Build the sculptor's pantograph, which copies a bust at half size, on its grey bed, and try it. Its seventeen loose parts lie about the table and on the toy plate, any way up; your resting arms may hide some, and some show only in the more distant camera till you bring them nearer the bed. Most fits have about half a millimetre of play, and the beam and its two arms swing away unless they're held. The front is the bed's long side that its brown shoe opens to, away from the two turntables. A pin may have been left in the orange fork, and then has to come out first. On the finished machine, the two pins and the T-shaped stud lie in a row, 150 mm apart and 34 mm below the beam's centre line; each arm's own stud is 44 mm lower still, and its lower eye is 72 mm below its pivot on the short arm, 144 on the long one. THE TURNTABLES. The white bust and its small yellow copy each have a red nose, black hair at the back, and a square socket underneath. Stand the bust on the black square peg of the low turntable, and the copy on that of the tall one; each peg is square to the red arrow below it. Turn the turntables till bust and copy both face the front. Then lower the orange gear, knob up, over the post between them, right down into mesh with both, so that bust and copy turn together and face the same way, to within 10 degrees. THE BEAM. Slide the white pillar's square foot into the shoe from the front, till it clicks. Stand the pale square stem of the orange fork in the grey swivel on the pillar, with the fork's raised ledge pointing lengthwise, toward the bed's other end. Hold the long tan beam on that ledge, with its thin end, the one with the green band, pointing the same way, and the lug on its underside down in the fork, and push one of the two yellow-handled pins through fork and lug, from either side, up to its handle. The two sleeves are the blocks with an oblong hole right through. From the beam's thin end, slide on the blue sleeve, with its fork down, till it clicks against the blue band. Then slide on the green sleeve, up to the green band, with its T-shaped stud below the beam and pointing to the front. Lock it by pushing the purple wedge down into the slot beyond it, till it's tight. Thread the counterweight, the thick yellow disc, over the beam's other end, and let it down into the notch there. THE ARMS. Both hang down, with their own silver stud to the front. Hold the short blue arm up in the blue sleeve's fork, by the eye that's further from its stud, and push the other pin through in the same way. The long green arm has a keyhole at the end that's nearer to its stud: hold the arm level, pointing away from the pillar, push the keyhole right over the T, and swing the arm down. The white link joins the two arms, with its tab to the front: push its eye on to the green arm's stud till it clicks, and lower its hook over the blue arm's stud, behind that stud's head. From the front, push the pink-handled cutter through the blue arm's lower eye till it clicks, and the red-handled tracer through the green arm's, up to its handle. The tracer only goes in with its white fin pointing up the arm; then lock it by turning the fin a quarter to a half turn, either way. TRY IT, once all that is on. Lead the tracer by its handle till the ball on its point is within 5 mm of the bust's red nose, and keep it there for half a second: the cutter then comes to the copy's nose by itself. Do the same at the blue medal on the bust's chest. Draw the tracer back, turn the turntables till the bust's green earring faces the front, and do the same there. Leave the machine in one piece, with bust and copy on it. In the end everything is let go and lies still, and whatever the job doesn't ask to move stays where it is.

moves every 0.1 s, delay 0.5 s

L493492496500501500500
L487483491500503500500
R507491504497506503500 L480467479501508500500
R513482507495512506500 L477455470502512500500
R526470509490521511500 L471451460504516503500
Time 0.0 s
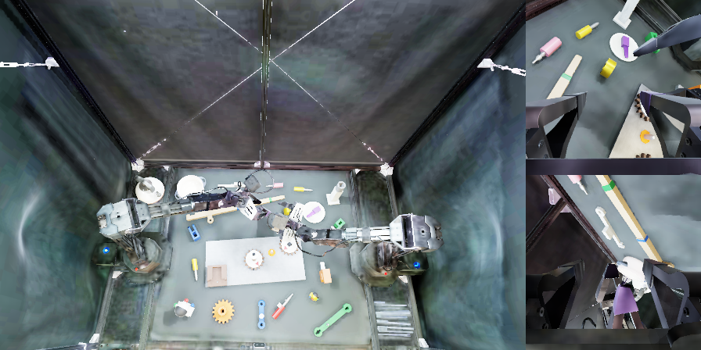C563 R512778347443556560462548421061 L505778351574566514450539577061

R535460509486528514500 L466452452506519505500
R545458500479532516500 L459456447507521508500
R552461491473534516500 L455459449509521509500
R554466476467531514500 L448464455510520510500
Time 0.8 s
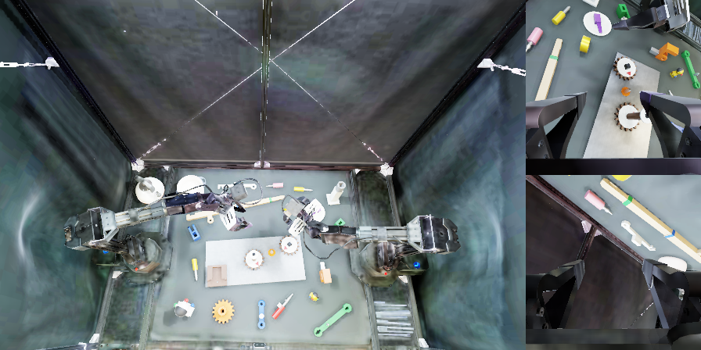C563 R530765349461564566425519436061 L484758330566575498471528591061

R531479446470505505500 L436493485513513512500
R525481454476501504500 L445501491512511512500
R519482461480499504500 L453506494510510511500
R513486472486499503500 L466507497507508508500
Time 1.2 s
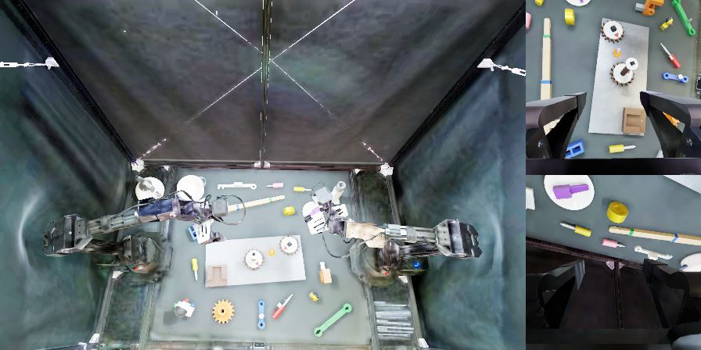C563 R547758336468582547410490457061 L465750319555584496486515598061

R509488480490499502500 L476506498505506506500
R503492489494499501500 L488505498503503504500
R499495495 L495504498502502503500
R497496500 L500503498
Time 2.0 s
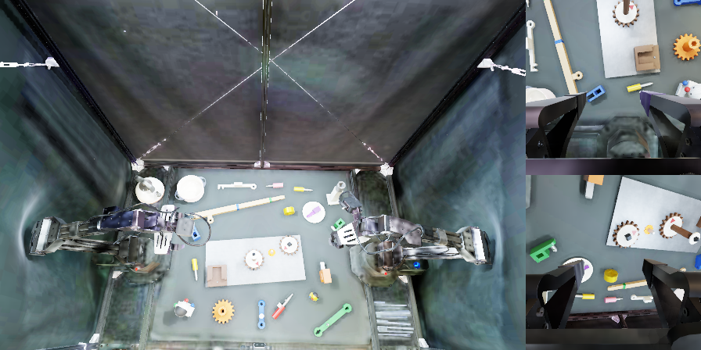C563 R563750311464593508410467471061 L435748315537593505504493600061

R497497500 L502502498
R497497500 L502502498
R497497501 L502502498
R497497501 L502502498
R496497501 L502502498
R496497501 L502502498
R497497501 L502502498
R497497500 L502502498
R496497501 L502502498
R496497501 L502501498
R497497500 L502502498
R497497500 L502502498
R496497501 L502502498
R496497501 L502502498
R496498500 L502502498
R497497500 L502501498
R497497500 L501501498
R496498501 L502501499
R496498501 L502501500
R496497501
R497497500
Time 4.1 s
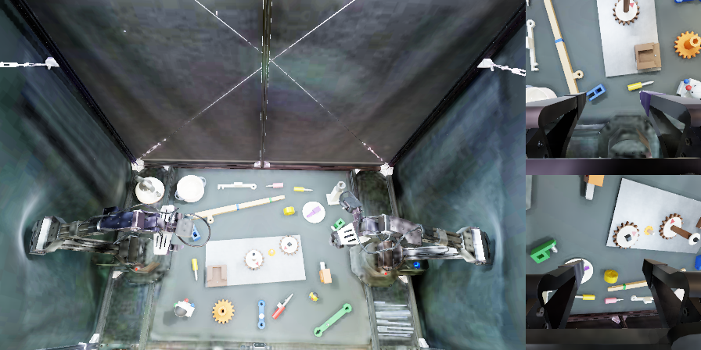C563 R563750311464593507410467471061 L435749315537593506505492600061

R496497501
R492499497502493498500
R487501494503486495500
R480505486505475489491
R475508480507467485491
R471512473507460483495
R470515470507456482500
R471517467507455482500
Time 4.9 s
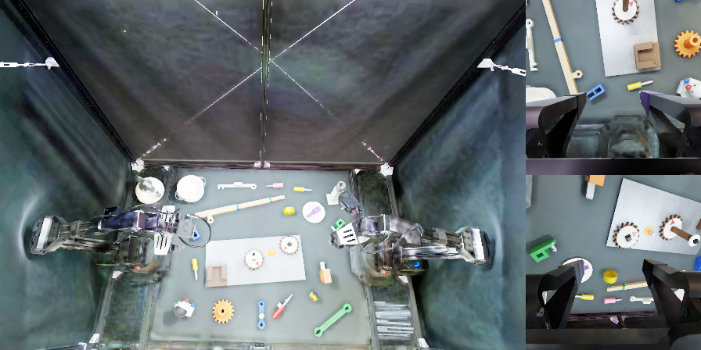C563 R562750311465594507411469467061 L435749315536593506505492600061

R473520464507455482500
R476524460506455482500
R478525459505456482500
R483529457504456481500
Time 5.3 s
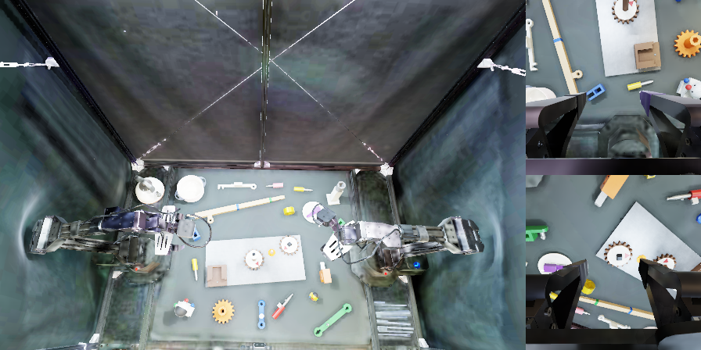C563 R553756302485599503434493426053 L435749315536593506505492600061

R486531455504456481500
R491536454504456480500
R495540453503456480500
R502546458503459480500
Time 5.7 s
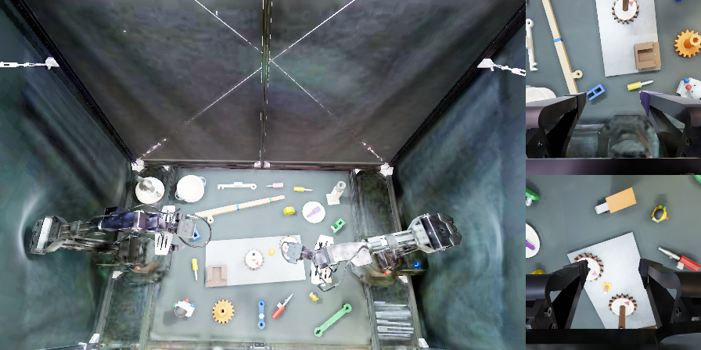C563 R546764291504600508478509403053 L435749315536593506505492600061

R506549462503462481500
R508545477502473486500
R509541488501482491500
R508530499500491495500
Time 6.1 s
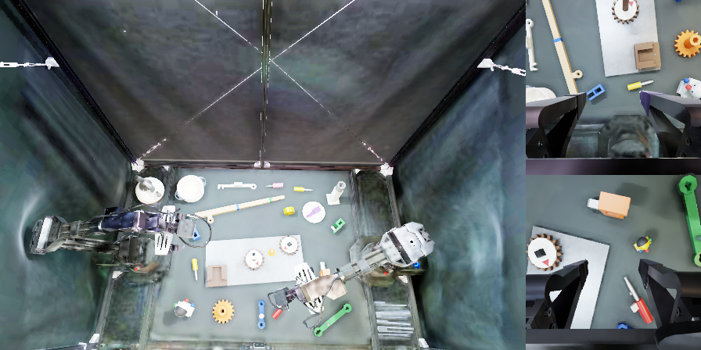C563 R542777275522595521536512408053 L435749315536593506505492600061

R508522504500497498500
R505511503
R503503501
hold
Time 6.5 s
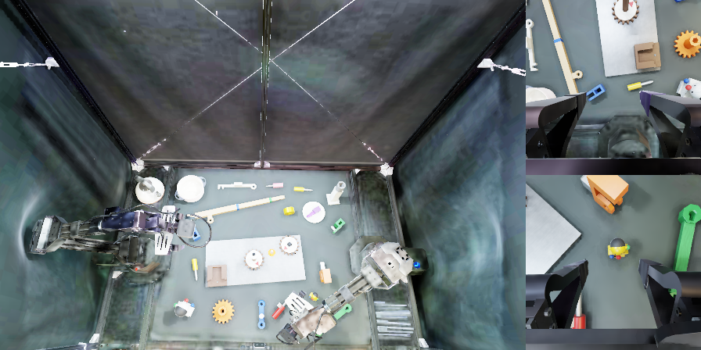C563 R545796264531588537574502433053 L435749315536593506505492600061

hold
R500498498
R501498498
R500498499
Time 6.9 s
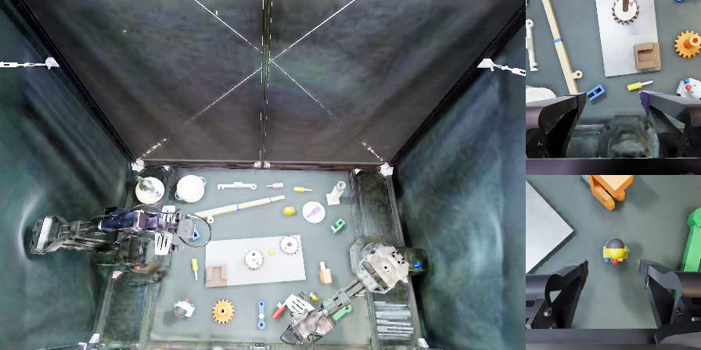C563 R547802265532587538576501435053 L435749315536593506505492600061

R500498498
R500498499
hold
R500498499
R500498499
R500498499
R500498498
R500498499
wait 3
R500498499
hold
R502506502
R504512505498499501500
R505516507
R505514508
R503511507500500500500
R502509506
R502508506
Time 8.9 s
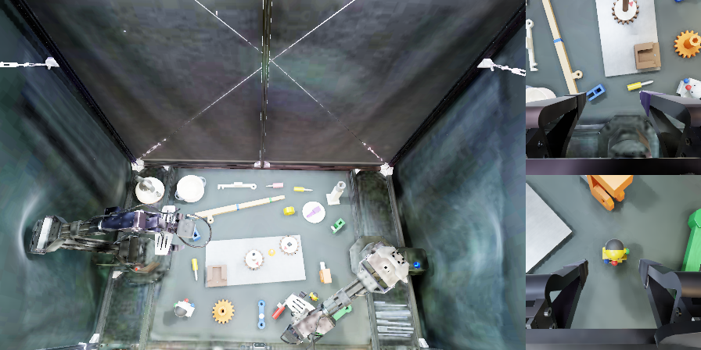C563 R548804266531587538576501435053 L435749315536593506505492600061

R502509507
R502509507
R502509508
R502508507
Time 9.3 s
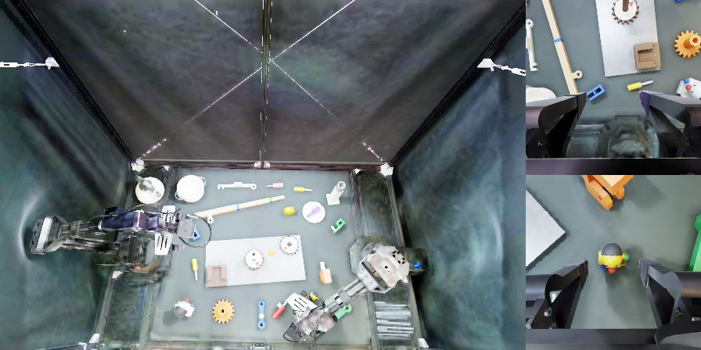C563 R550808267530588537577501436053 L435749315536593506505492600061

R501506506
R501505505
R501504505501501499460
R501503505501501498460
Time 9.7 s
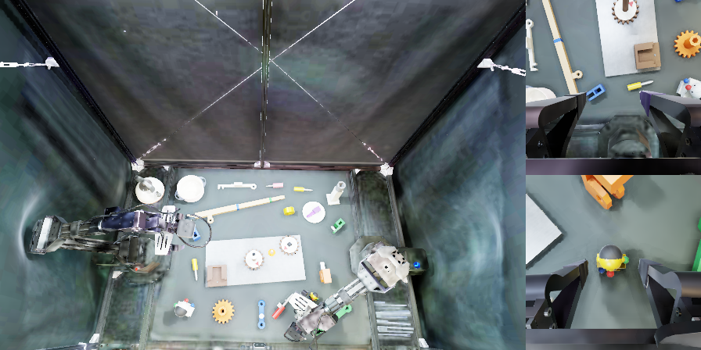C563 R551810268530588537577501437053 L435749315536593506505492600061

R500503505501501499461
R500503504501501499469
R500503504501501499469
R501503504501501499469
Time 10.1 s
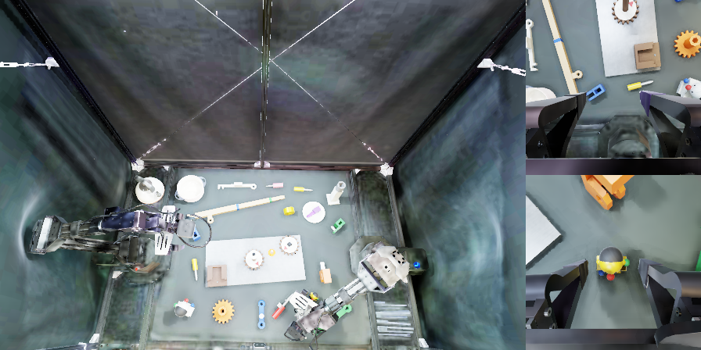C563 R551811268530588537577501437039 L435749315536593506505492600061

R500503504
R500503504
R500503504
R500503504
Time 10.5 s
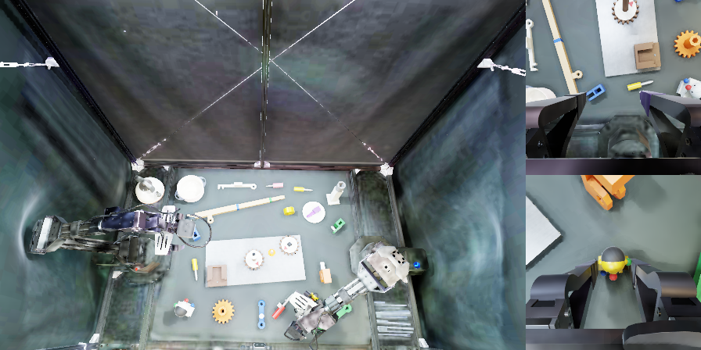C563 R551811269530588537577501436032 L435749315536593506505492600061

R500503504
R500503504
R500503504
R500503504
R500503504
R500503504
R500503504
R500503503
R500503503
R499503503
R500503504
R500503503
R500503503
R500503504
R500503503
R500503503
R500503504
R499503503
R500503503
R500503504
R500503503
R500502503
R500503503
R500491503
R500480503
R496466502
R494458500499500501490
R478453505494490502490
R462450508489480503490
R446452515487472505490
R437456520488467506490
R434459526491464507490
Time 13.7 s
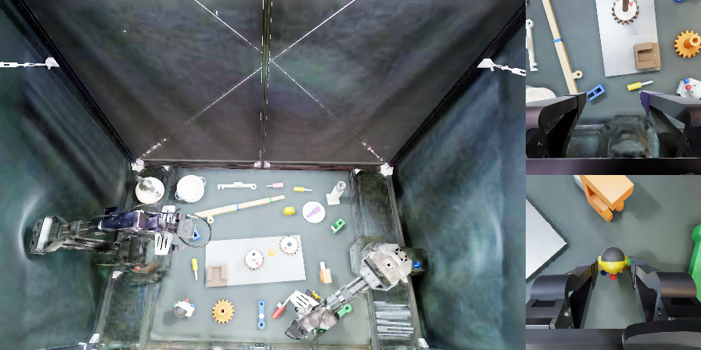C563 R551802269532587539577500436032 L435749315536593506505492600061

R433460529494464509490
R435461533498463509490
R437460537501463509490
R440461542505464508490
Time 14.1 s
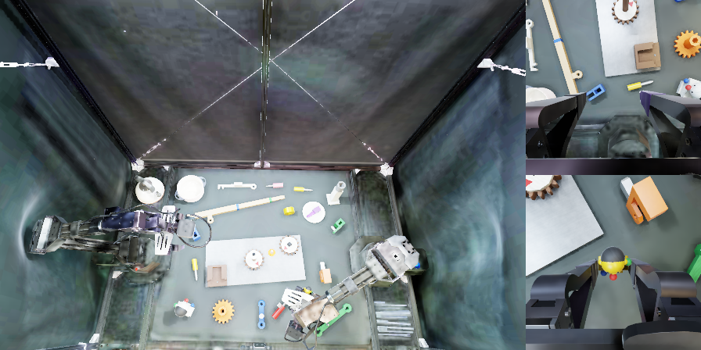C563 R536787273518592534594494467032 L435749315536593506505492600061

R442462546508466508490
R450476545510470506490
R456488542511474505490
R471509529508484503490
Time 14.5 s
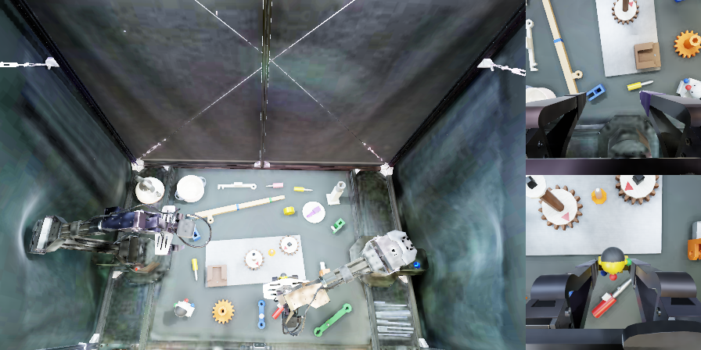C563 R515775284495594533599499516032 L435749315536593506505492600061

R482521517504493502490
R492526508502498500490
R496526504
R498516504
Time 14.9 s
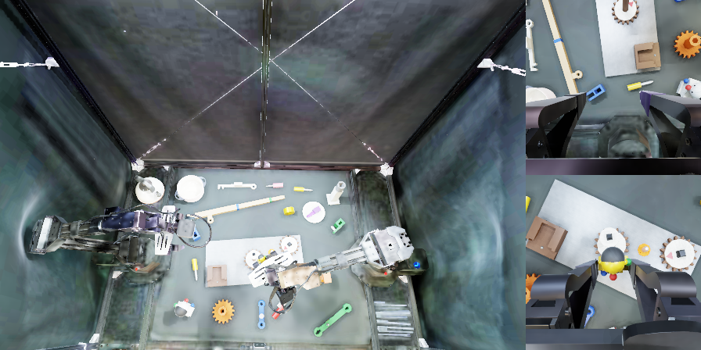C563 R499766298477590537586501551031 L435749315536593506505492600061

R498510504
R499505504
R499504504
R500504504
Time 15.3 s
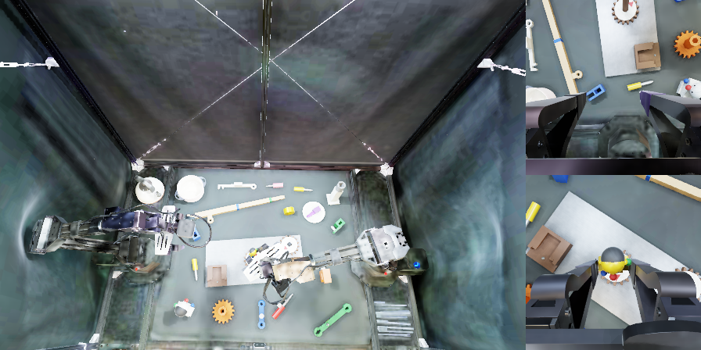C563 R493771303471588538580500560031 L435749315536593506505492600061

R499503503
R499503504
R499503504
R499503503
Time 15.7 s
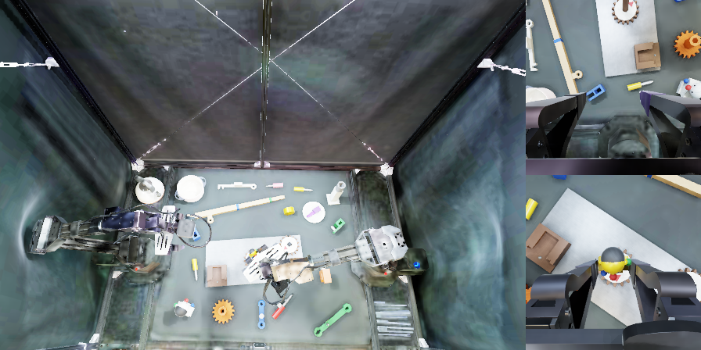C563 R493774303471588539580500560031 L435749315536593506505492600061

R499503504
R499503503
R499503504
R499503503
R499503504
R499503504
R499503504
R499503503
R499503503
R499503504
R499502504
R499503503
R499503504
R499503504
R499503504
R499503503
R499502502
R499502503
R500502504500501501509
R502503507
R501504507500502501500
R501504505
R500505503
R500504503
R500505503
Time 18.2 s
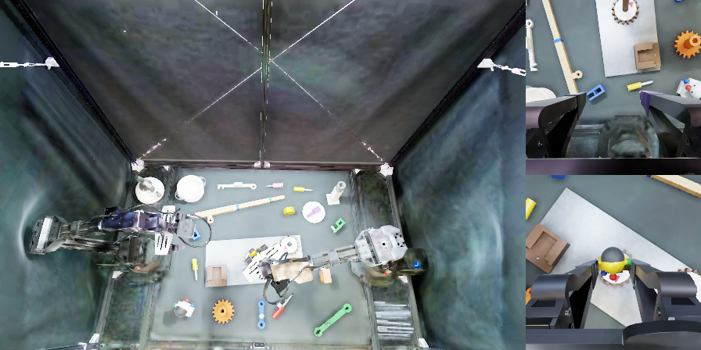C563 R493775304471588539580500560032 L435749315536593506505492600061

R500506503
R500506503
R500506503
R499505503
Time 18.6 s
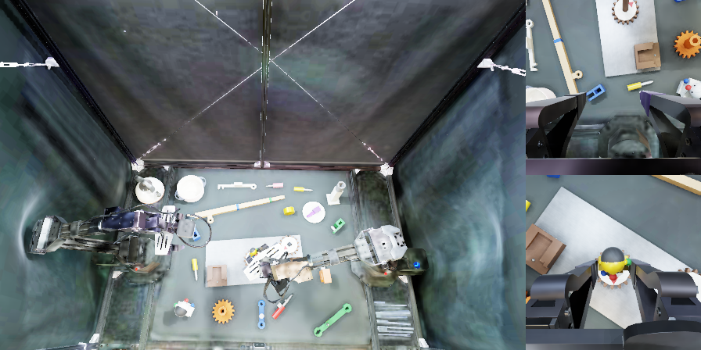C563 R494777305472588539581500559032 L435749315536593506505492600061

R499506503
R499507503
R500507502
R500508502
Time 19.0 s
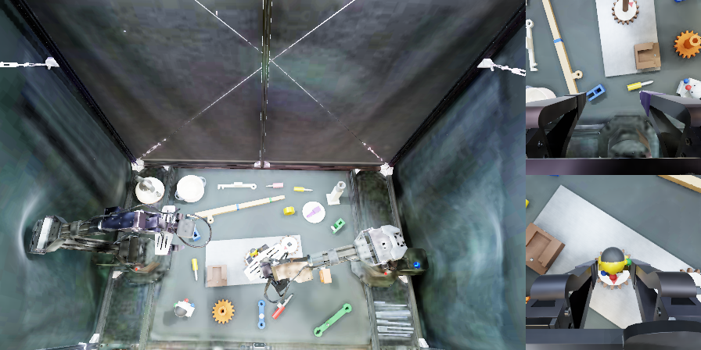C563 R494779305471587539581500559032 L435749315536593506505492600061

R500508503
R500508503
R499508501
R500505501
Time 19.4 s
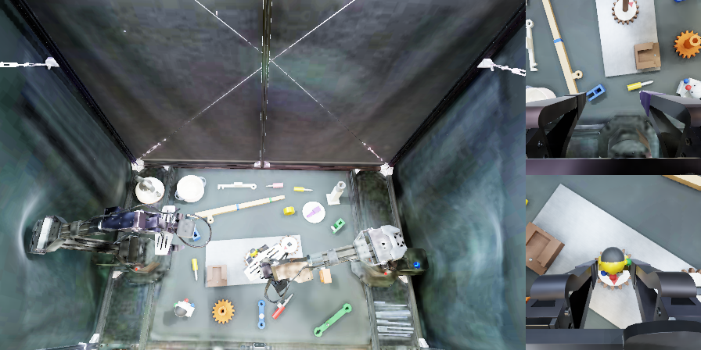C563 R494780305471587539581501559032 L435749315536593506505492600061

R500503499
R500503500
R501503500
R500504500
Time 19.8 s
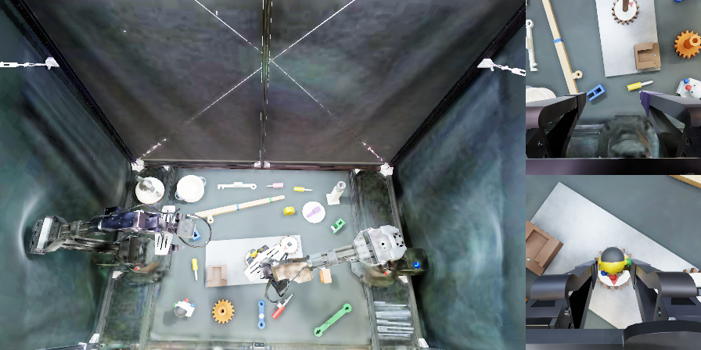C563 R494782305471587539581501559032 L435749315536593506505492600061

R500503500
R500503500
R500503500
R500504500
R500503500
R500503500
R500503500
R500503500
R500503501
R500503500
R500504500
R500503500
R500503501
R500503500
R500503500
R500503500
R500503500
R500503500
R500503500
R500503500
R500503500
R500503500
R501503501500506498500
R500501500500511499500
R499500500500515499500
R500499501500516499500
R499498500500516499500
R499499500500517499500
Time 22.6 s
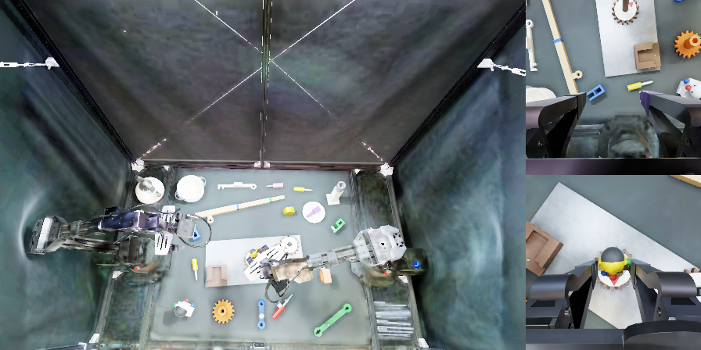C563 R494782305472587540582501557032 L435749315536593506505492600061

R499499501500517500500
R499499500500517500500
R499499501500517500500
R499500501500517500500
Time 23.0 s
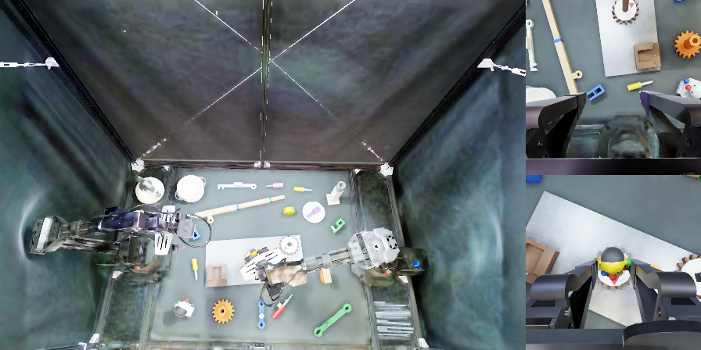C563 R494782305479588544590500543032 L435749315536593506505492600061

R499499500500514500500
R500500501500512499500
R499499500500507500500
R500499500499503500500
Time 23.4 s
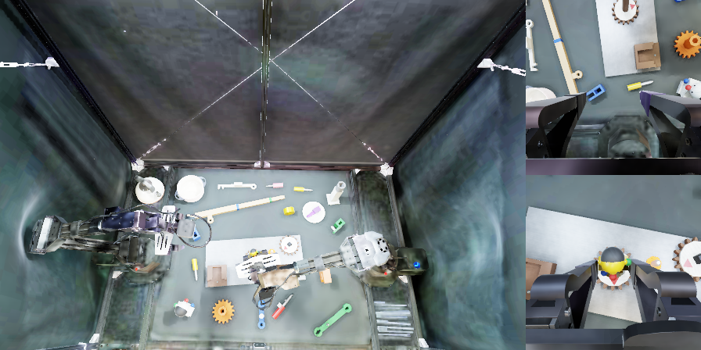C563 R493782305490587547598500520032 L435749315536593506505492600061

R500500500
hold
R500499501499501500515
R500499501499501500515
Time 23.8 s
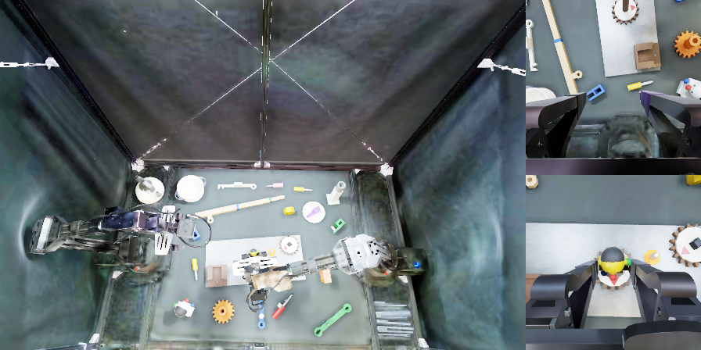C563 R493782304497587549600500505032 L435749315536593506505492600061

R499498500499501501509
R498497502
R498496502
R499497502
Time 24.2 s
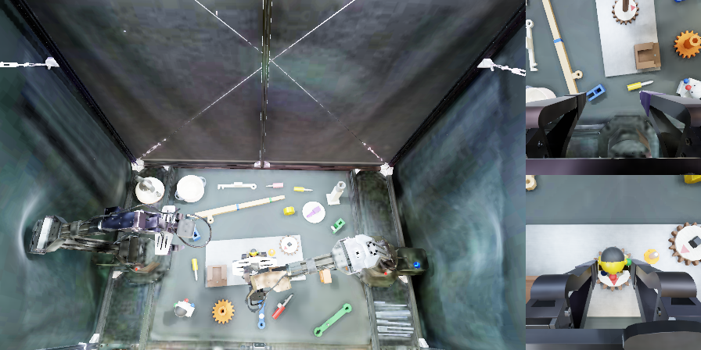C563 R493782304498587549600500505034 L435749315536593506505492600061

R499496502
R499487496 L502501496501507501500
R499478491 L504504492502514504500
R500468485 L507507485503525507500
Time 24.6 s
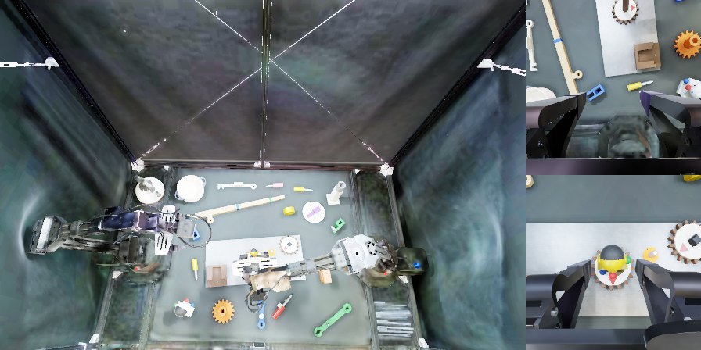C563 R494783304498587549600499505046 L435749315536593506505492600061

R500464481 L509509480504533509500
R510455484497500503500 L510510475503539510500
R519448491494502506500 L511511472503543511500
R532440505490505509500 L510511471502544510500
R543438514488507511500 L508512469501545509500
R553447522486510512500 L506512469499545509500
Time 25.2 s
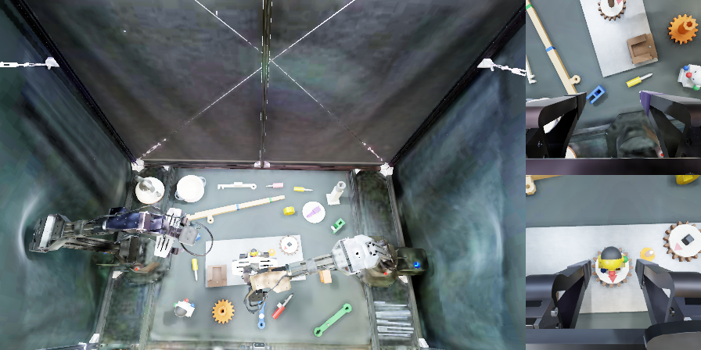C563 R494776303499587549600499502046 L437751311531595501527490596061

R559455525486511512500 L505512469498545508500
R564466521486511513500 L503513468496545508500
R567474517485512513500 L502513467495546508500
R569485512485512513500 L500514467493545508500
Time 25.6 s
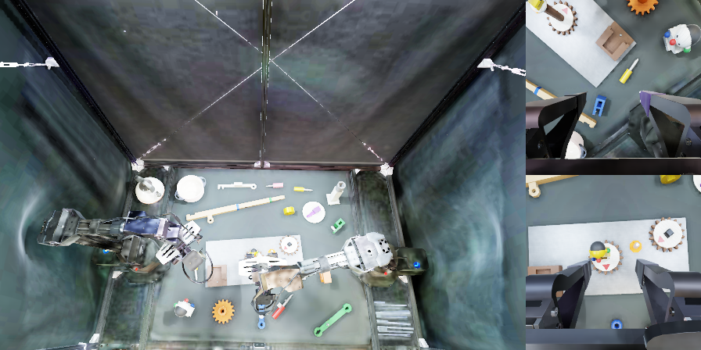C563 R501761300496591542600504499046 L440756302515599492574494567061

R571492509485513513500 L499515467492545507500
R567503503486513513500 L496516467490545507500
R563509499486512512500 L494517466488545507500
R551515496488511510500 L491519465487544508500
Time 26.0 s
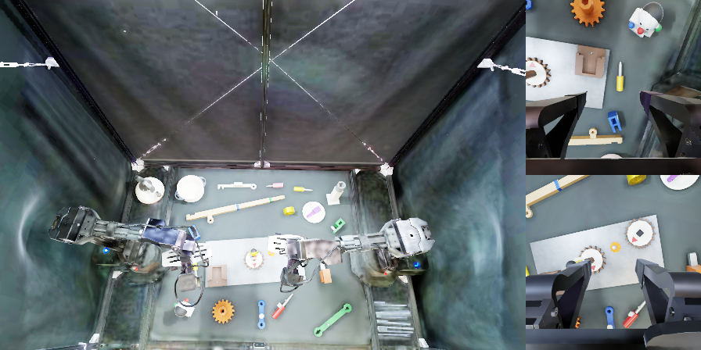C563 R525746308487596526597518482046 L442762290495599485600506507061

R541517495489510509500 L489521465486543508500
R528517494492507506500 L485525465485541508500
R519513495494505505500 L482527467485538508500
R508509496496503502500 L480529473488527506500
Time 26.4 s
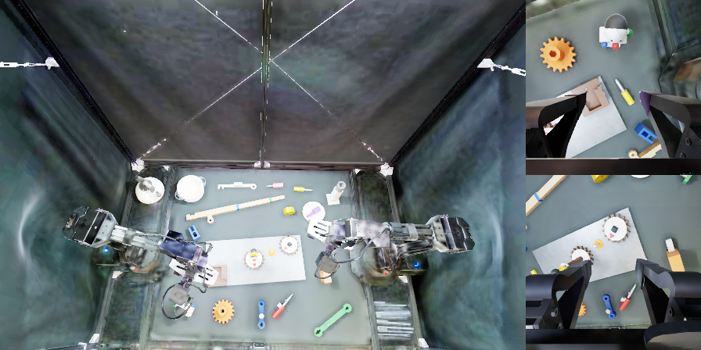C563 R550744310474596513589529464046 L441768278476595482586513450061

R501506497497502500500 L478531481492518505500
R498504499 L479526489496509504500
R497504499 L481520494498503503500
R497503499 L487511498
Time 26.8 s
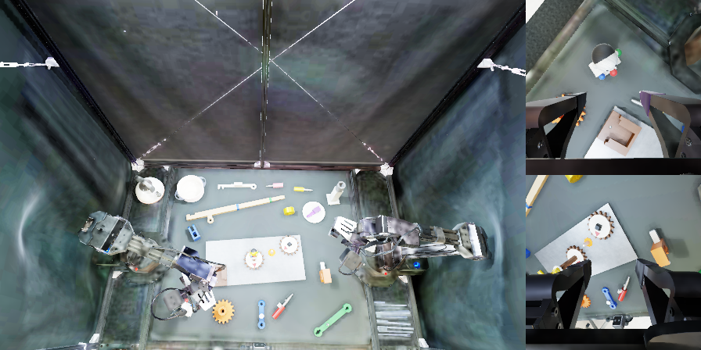C563 R562748309466594507582534454046 L438776268460590483553508415061

R497503499 L490504500
R497503499 L492500500
R497503499 L492500500
R497503499 L493500501
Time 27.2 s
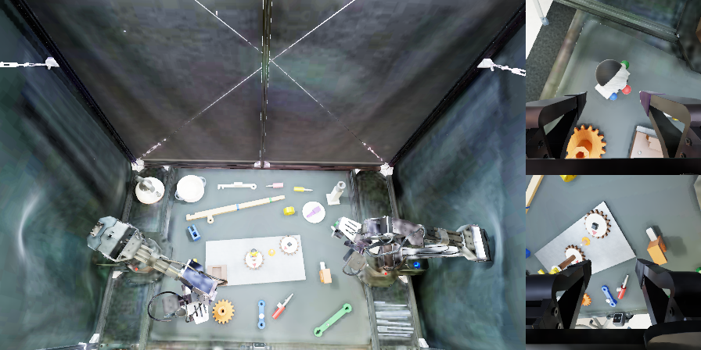C563 R564749309464593506581534452046 L433787262453587485533501406061

R497503499 L493500501
R497503499 L493499501
R497503499 L493499501
R497502499 L492499501
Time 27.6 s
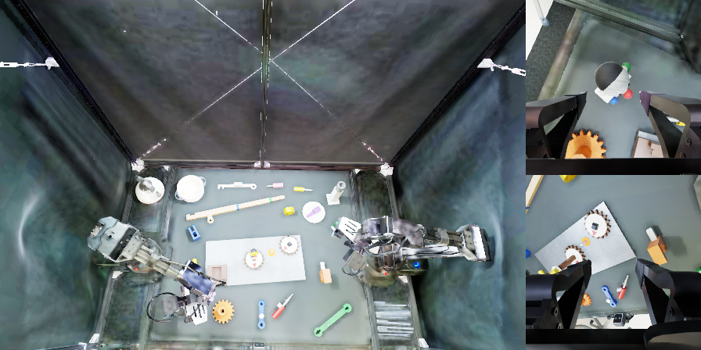C563 R564749309464593506581534452046 L432788261453587484534501406061

R498502500 L493499501
L493499501
L493499501
L493499501
L493499501
L493499501
L493499501
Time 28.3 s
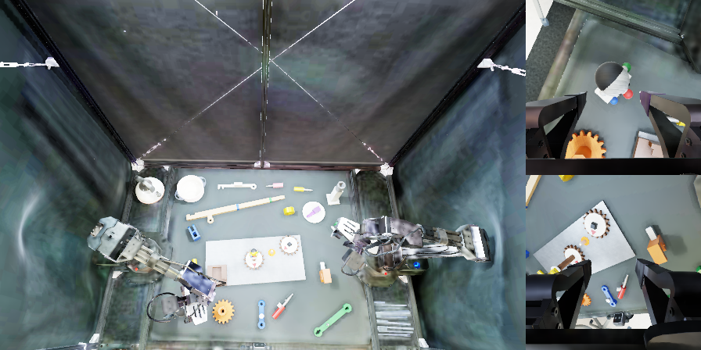C563 R563750308465594505581533451046 L432788261452587484534501406061

L493499501
L493498500
L493499501
L493499501
L493498501
L493499501
L493499501
L493499501
L493499501
L488503500
L482508499499502502500
L479513499499502502500
L481514499
L484513499500501503500
L488507500
L489506500
L488507499
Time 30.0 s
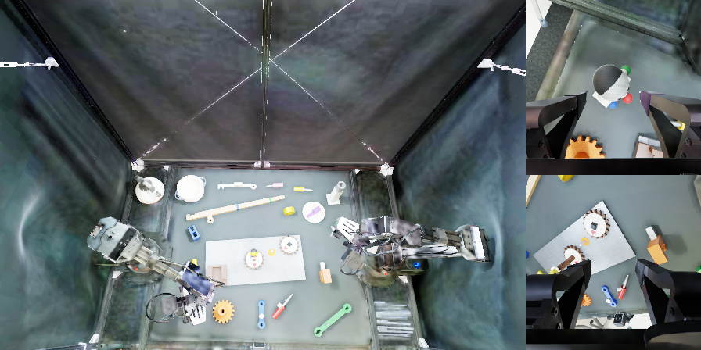C563 R563750309465594505581533451046 L430791261452586485533502406061

L489507500
L489507500
L490504500
L491502501
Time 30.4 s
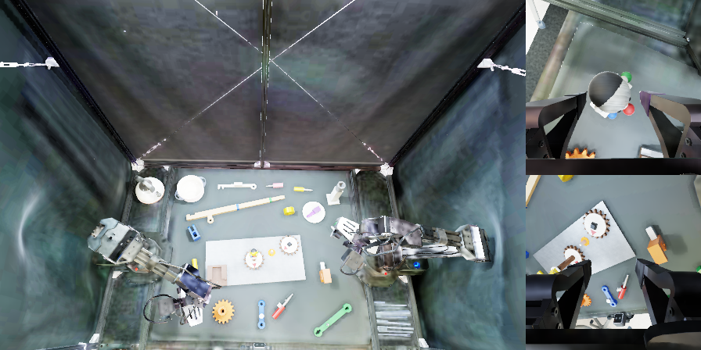C563 R563750309465594505581533451046 L427795260451586485532502405061

L492500501
L492499501499500501460
L492499501499500502460
L493499502500501502460
